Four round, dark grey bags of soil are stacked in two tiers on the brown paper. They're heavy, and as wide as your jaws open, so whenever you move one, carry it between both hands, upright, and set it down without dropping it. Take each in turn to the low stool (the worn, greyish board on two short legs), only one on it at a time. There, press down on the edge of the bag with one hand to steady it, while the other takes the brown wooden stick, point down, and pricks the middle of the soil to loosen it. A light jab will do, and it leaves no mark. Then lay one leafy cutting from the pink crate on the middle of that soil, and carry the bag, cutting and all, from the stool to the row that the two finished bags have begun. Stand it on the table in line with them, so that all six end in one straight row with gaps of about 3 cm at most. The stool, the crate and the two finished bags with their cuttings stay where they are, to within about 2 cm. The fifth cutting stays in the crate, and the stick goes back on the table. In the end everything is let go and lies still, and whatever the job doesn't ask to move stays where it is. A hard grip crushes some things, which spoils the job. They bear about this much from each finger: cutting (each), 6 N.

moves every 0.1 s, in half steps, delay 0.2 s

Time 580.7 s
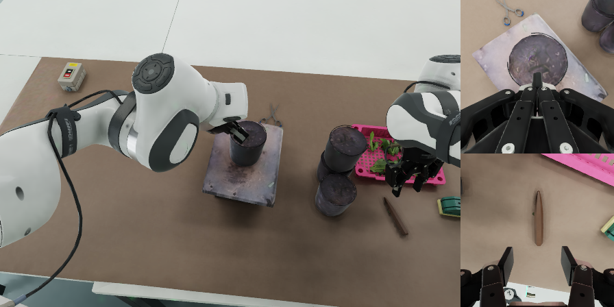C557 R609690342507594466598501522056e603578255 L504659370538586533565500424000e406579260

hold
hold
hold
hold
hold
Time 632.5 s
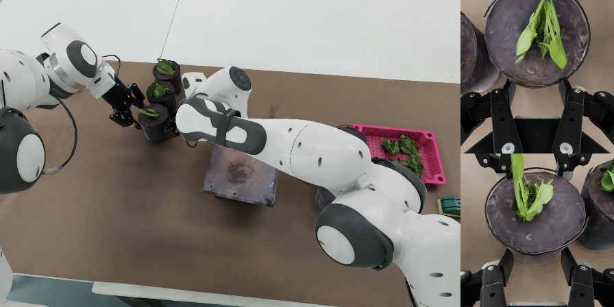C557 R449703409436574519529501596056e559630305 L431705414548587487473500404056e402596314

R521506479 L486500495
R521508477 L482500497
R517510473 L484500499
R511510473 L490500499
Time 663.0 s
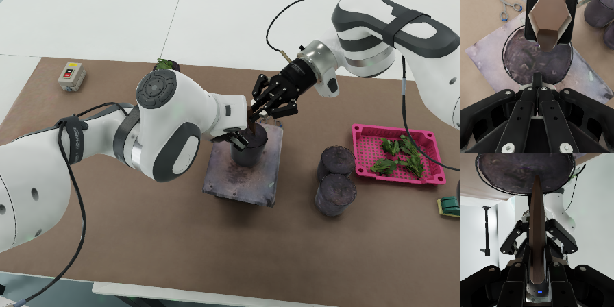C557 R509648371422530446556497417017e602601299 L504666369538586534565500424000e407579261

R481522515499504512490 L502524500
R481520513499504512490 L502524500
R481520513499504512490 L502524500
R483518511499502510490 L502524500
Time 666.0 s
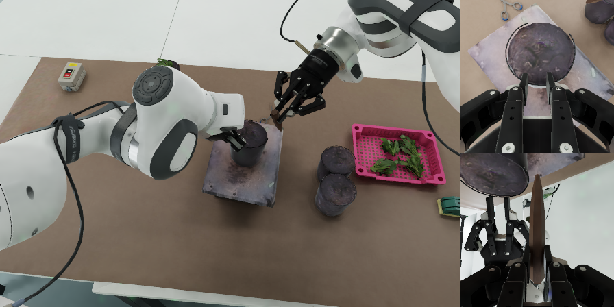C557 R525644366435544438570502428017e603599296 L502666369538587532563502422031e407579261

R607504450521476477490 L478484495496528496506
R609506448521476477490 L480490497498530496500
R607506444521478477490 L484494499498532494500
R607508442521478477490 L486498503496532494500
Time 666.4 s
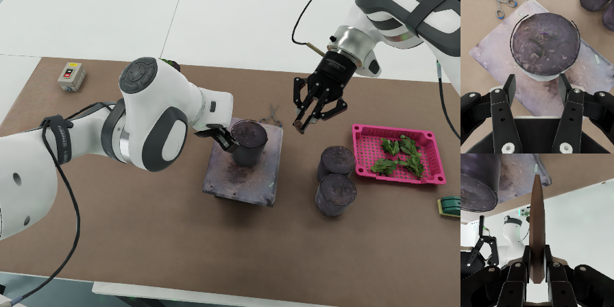C557 R538647361448557436578502438017e603595293 L498666370541587527552502414056e405578261

R609508440523478479490 L488502505496534494500
R607508438523478479490 L492504508496532494500
R609508438523478479490 L495502512496534494500
R609510440525478479490 L499500514496534494500
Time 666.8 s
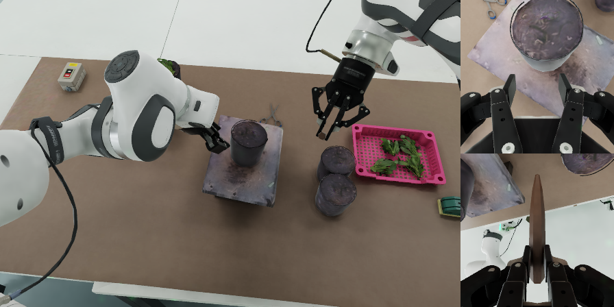C557 R551650356461568438586503449017e603591286 L493669371544588519536502407056e403578263

R605512444527480479490 L503496518494534492500
R605514444527480481490 L505494520494534492500
R607516444529480482490 L505496522494536492500
R603518443529482484490 L507494522496534492500
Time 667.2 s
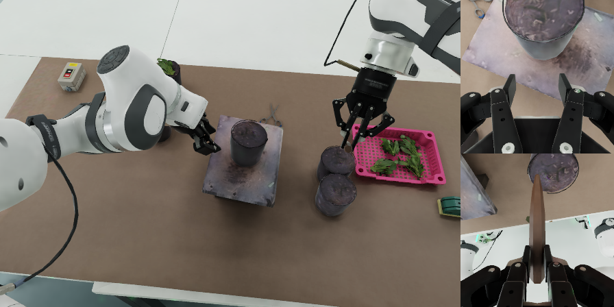C557 R564652351473577442592503461017e602585276 L489673372546588511519502402056e403578266

R601524443529480484490 L505494524497534490500
R601532443531478484490 L505494526497534490500
R591532447529480484490 L505492524497530490500
R587540447531480484490 L507488522497526490500
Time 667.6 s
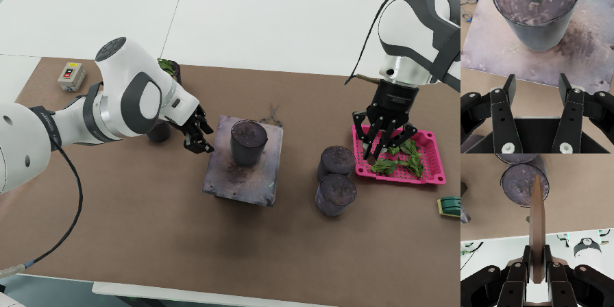C557 R578657346484586452596504474017e600580263 L485676374546589500499501400056e405579272

R587548449531480486490 L511484521497520490500
R581546452529482486490 L513480519497516490500
R577554454529482488490 L515476517497510490500
R572560456531480488490 L515474515497506490500
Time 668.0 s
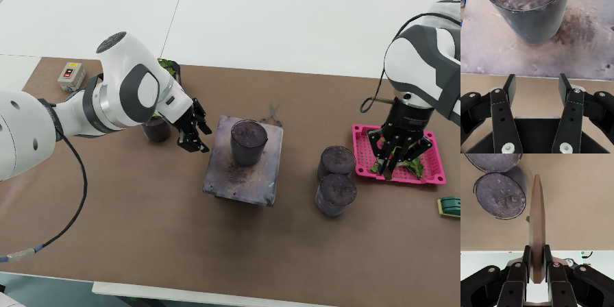C557 R588666342491593464599504486017e597578250 L484679375546589494487501401056e406580277

R568560460529480488490 L515474513497502490500
R566564459531480490490 L513472511497500490500
R564566461531480490490 L513472511497500490500
R560566463531480490490 L513472511497500490500
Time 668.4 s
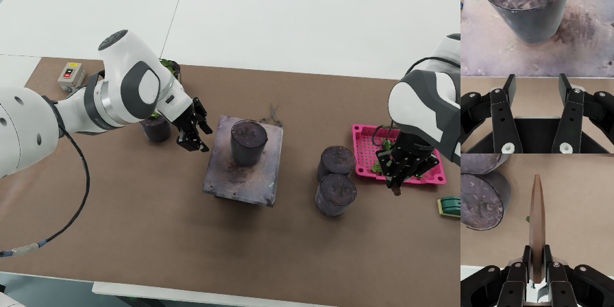C557 R595677339495597476600505498017e595578240 L484679376546589493484501401056e406580278

R558568463530480492490 L509476511498500494500
R556568465530480494490 L508486508
R552566465528480494490 L506494504
R548566467528480498490 L506500500
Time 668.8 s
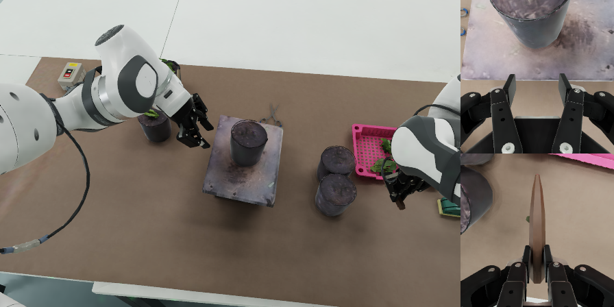C557 R601688336497599488600504508017e594578233 L485676377549587493485500401056e406580278

R542564470528480498490 L504504498
R537558474526484499490
R523536479518490501490
R515526483512494501490
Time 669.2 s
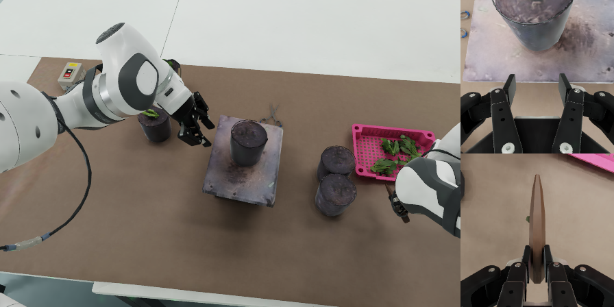C557 R608701334498600502598501521017e594579229 L486675377549587492484500401056e407580279

R509520490510498501490
R504520496508498500490
R504520496506500500490
R502520498
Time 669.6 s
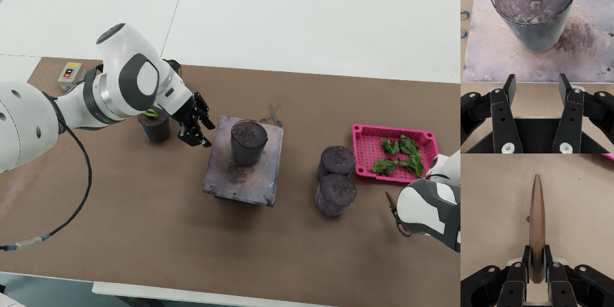C557 R611708331498600507597500525017e596579229 L486676377549587492484500401056e407580279

R502518502
R502518504
R502516504
R502516504
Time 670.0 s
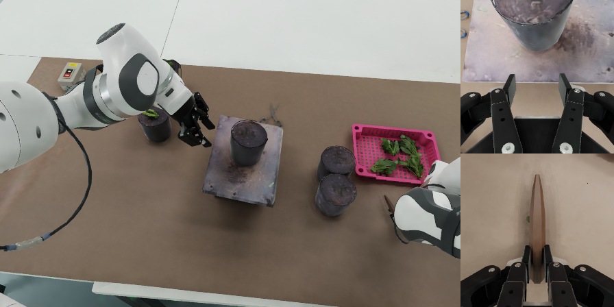C557 R611712330498600509597500526017e596578231 L486676377549587492484500401056e407580279

R502514504
R502508504
R502502504
R502498504
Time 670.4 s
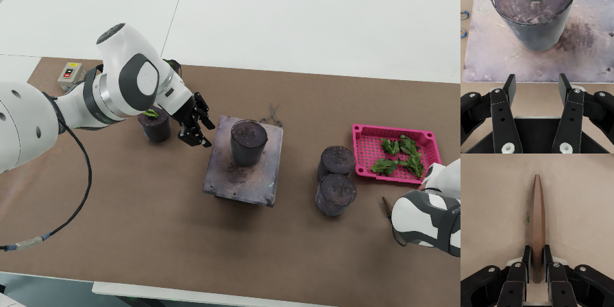C557 R611715330498600509597500526017e597578234 L486676377549587492484500401056e407580279

R502496504
R502496502
R502496502
R502496502
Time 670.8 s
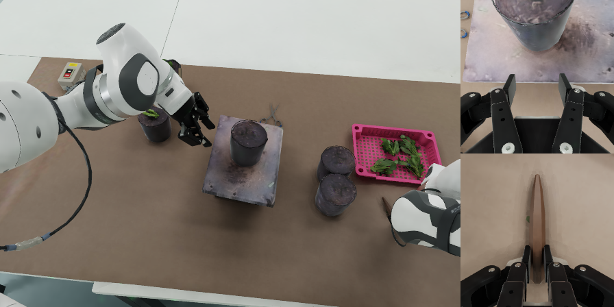C557 R611715331498600509597500526017e597578234 L486676377549587492484500401056e407580279

hold
hold
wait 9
R500500498500500500533
R500500498500500500533
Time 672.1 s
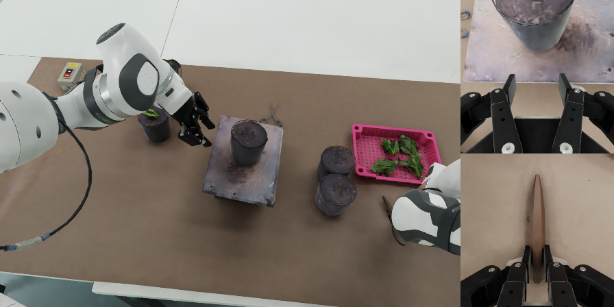C557 R611715331498600510597500525017e597578234 L486676378549587492484500401056e407580279

R500500498500500500533
R500500498500500500521
R500500498500500500507
hold
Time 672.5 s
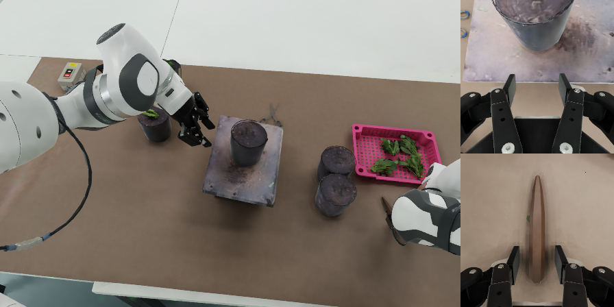C557 R611715331498600510597500525046e597578234 L486676377549587492485500401056e407580279

hold
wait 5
R500474498
R500448498
R505414518500502500500
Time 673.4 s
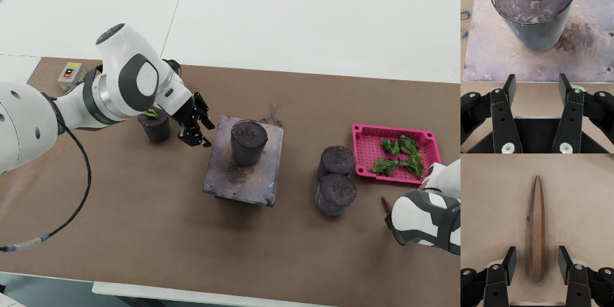C557 R611714331497600510597500525050e597578233 L486676377549587492485500401056e406580279

R510390539500504500500
R520386575496510498500
R529396602494516496500
R534436612490518495500
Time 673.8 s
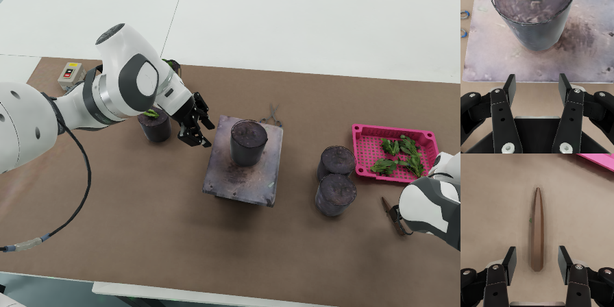C557 R611703334496599510597501525050e596579228 L486676377549587492485500401056e406580279

R534478616488516493500
R532514616486514495500
R523530595486512495500
R523534595484512495500
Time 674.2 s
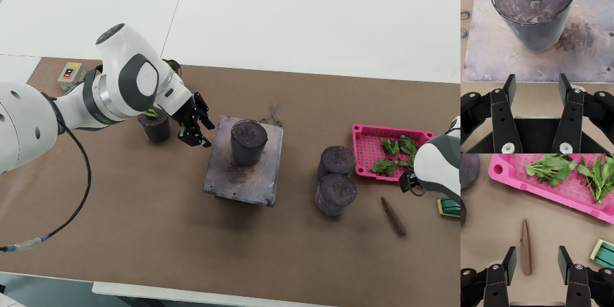C557 R614689347497599511598501519050e596578232 L486676377549587492485500401056e406580279

R523530597486512495500
R524524605488514493500
R521522589490512495500
R521526591488512495500
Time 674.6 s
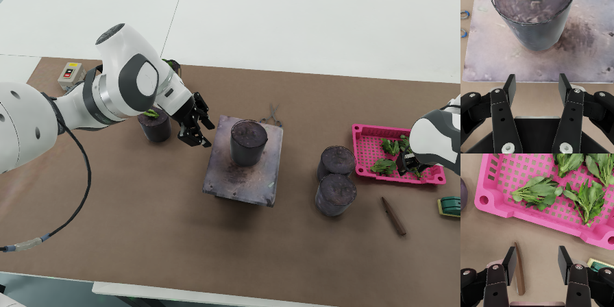C557 R617691360497600507599502515050e600578247 L486676377549587492485500401056e406580279

R521528595488512495500
R524528605488512493500
R519528591490512495500
R517546587490512495500
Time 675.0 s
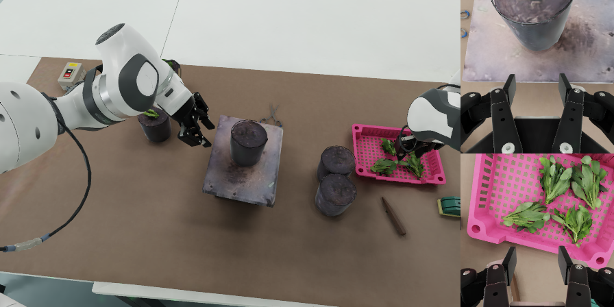C557 R620691373498600504599502511050e604580260 L486676377549587492485500401056e406580279

R516558579492510496500
R515558565492508494500
R511564551492508496500
R508564538494508496500
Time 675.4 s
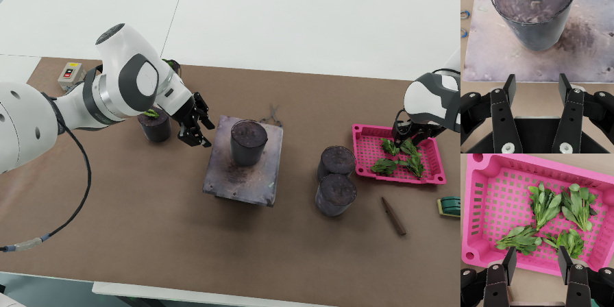C557 R622694383498600503600502508050e607583271 L486676377549587492485500401056e406580279

R504562530494506494500
R505554526496506494500
R503550524498504494500
R503546522498504494500
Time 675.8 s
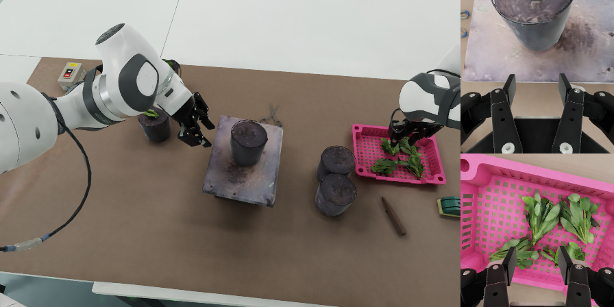C557 R623700385497600500600503506050e609586277 L486676377549587492485500401056e406580279

R501546520498504494500
R501546518498504494500
R501548518500504494500
R501548518500504494500
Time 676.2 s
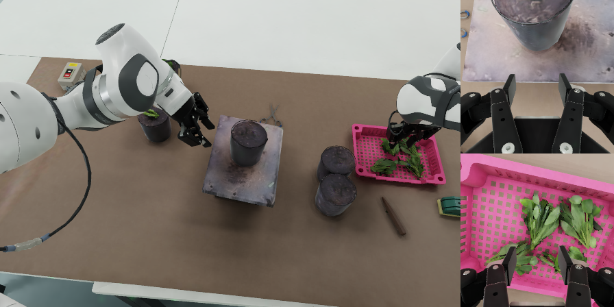C557 R623702386497600500600503506050e609586278 L486676377549587492485500401056e406580279

R501544516500504494500
R501538514498504494500
R499534512498504494500
R499530512498504494500
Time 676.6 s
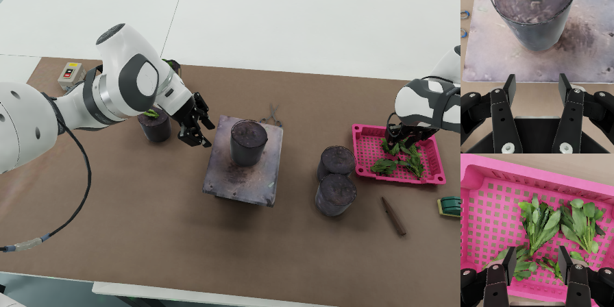C557 R623705387497600500600503506050e609587280 L486676377549587492485500401056e406580279

R499530512498504494500
R499530512498504494500
R497528514
R495520512
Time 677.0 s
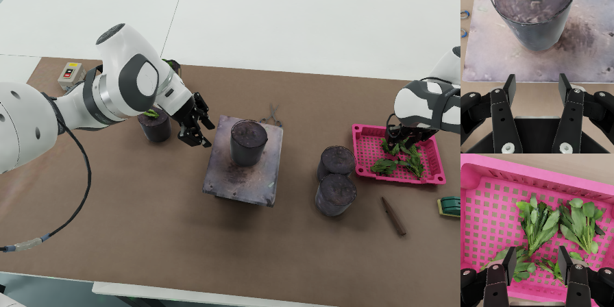C557 R623706387499600500600501506050e610588281 L486676377549587492485500401056e406580279

R497510510
R500500506
R502494502
R500492498
